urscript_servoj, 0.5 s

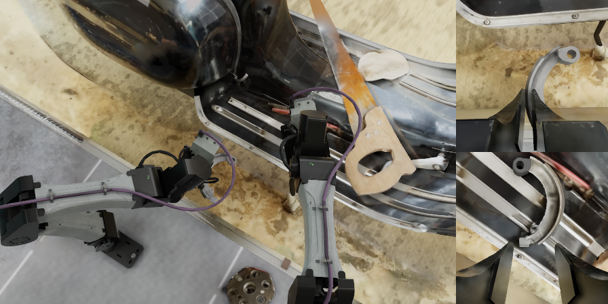R joints 27 108 98 -37 4 -16, 447 -75 408, 64 24 -73, 57 -79 24, 50. L joints -41 69 44 -18 -34 -21, 292 139 365, 83 2 -56, -3 -100 -9, 8. Camera -4 -111 1336, 34 20 -92, 51 -86 0
servoj([0.4757, 1.8810, 1.7039, -0.6524, 0.0766, -0.2723]) # right
rq_move(107) # right
servoj([-0.7163, 1.1957, 0.7660, -0.3095, -0.5931, -0.3666]) # left
rq_move(233) # left

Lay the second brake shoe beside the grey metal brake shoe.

servoj([0.4048, 2.1507, 2.0092, -0.6770, -0.0066, -0.4291]) # right
servoj([-1.0393, 0.9444, 0.5481, -0.4585, -0.7965, -0.6950]) # left
rq_move(255) # left
